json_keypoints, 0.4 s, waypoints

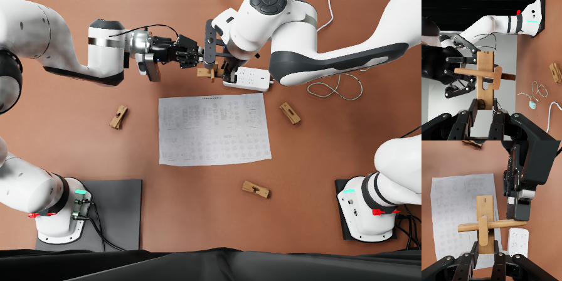R 331 -27 310, 14 19 -97, 99 -4 13, 27. L 382 27 317, -17 -99 0, -3 0 -100, 27. Camera -165 29 1102, 33 -1 -94, -1 -100 1
{"right": {"points": [314.1, -50.0, 426.6, 307.6, -26.4, 306.8, 354.1, -28.4, 313.1]}, "left": {"points": [401.8, 145.0, 316.3, 381.1, 26.7, 293.4, 382.4, 26.7, 340.0]}}

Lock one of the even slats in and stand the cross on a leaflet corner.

{"right": {"points": [311.7, -46.3, 425.2, 315.1, -22.0, 307.3, 335.0, -22.9, 309.4]}, "left": {"points": [397.6, 147.1, 313.1, 376.1, 29.0, 303.3, 376.7, 29.0, 323.7]}}
